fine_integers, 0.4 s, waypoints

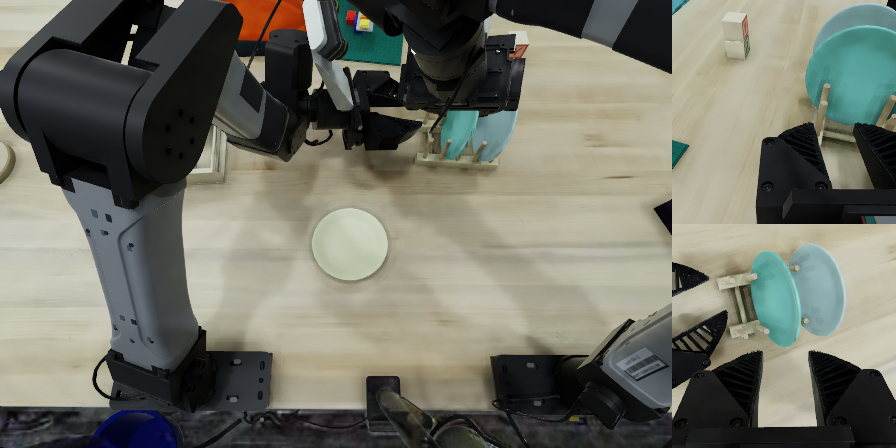R 328 -97 156, 34 -39 -86, -25 -92 31, 40. L 389 -51 67, 17 -96 -21, -99 -17 1, 37. Camera 22 57 530, 36 1 -93, 1 -100 -1
32845,-9709,15595,27078,-2633,5492,3967,38944,-5143,6745,15054,-12541,12057,3653

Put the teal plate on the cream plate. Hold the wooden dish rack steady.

34500,-11499,12927,27000,-2162,5228,3841,39892,-7239,5042,15188,-12479,11891,3550
